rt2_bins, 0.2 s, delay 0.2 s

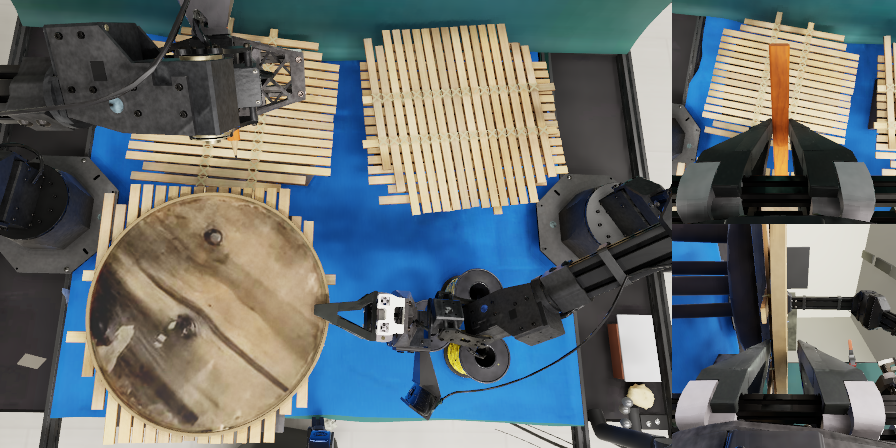R -163 15 204, 4 100 0, 1 0 100, 20. L 80 128 362, 58 13 -80, 13 -99 -6, 13. Camera -184 28 791, 23 -5 -97, 2 -100 5

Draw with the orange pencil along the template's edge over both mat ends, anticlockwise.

0 128 128 128 128 128 128 172 107 111 115 125 117 140 255
